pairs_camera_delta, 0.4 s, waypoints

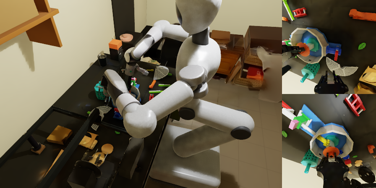R -107 -27 1283, -22 78 58, 50 60 -63, 24. L -216 52 1182, -20 45 87, -19 85 -49, 22. Camera 976, 0 -72 -69

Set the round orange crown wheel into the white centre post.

R: position x=+1 y=+5 z=+3 rotation rx=+0.1 ry=+0.1 rz=+0.1 grip=-24 | L: position x=-1 y=-1 z=-1 rotation rx=+0.2 ry=-0.1 rz=+0.1 grip=+1
